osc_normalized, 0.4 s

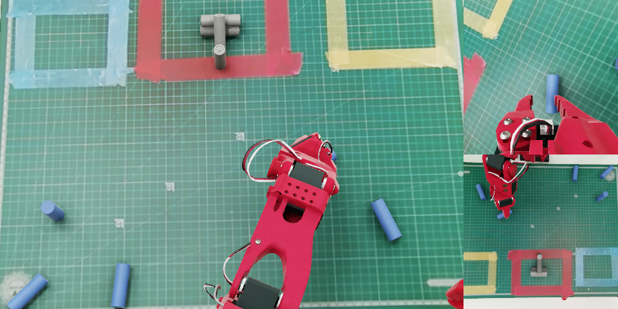R 217 -83 45, 38 -15 -91, -83 -48 -27, 24. Camera -10 1 871, 26 1 -96, 0 -100 -1

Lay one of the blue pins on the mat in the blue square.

[-0.019, -0.019, -0.037, 0.024, 0.030, -0.053, 0.59]
